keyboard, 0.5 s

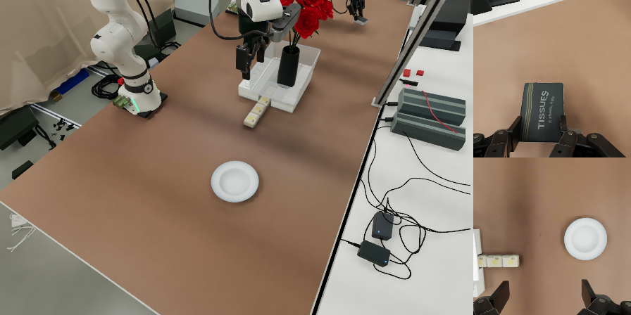R 37 446 622, 2 100 -2, -48 -1 -88, 88. L 756 815 1664, 35 82 -45, -79 0 -62, 49. Camera 872, -2 81 58, 100 2 0

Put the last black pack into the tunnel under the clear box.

R> x1 L> a9 r6 s6
